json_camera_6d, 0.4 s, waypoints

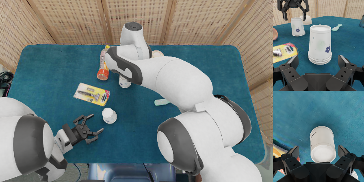R -69 -90 911, -17 49 86, 62 73 -29, 85. L -201 161 844, 75 -43 50, 62 72 -31, 84. Camera 889, 0 -37 -93
{"right": {"position": [-0.069, -0.090, 0.911], "rotation": [0.763, -0.483, 0.429, 0.623, 0.727, -0.288], "gripper": 0.085}, "left": {"position": [-0.201, 0.161, 0.844], "rotation": [0.229, -0.544, -0.807, 0.619, 0.721, -0.310], "gripper": 0.084}}

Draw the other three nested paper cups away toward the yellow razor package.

{"right": {"position": [-0.065, -0.104, 0.848], "rotation": [0.764, -0.478, 0.435, 0.623, 0.722, -0.301], "gripper": 0.085}, "left": {"position": [-0.201, 0.162, 0.826], "rotation": [0.214, -0.521, -0.827, 0.609, 0.733, -0.304], "gripper": 0.085}}
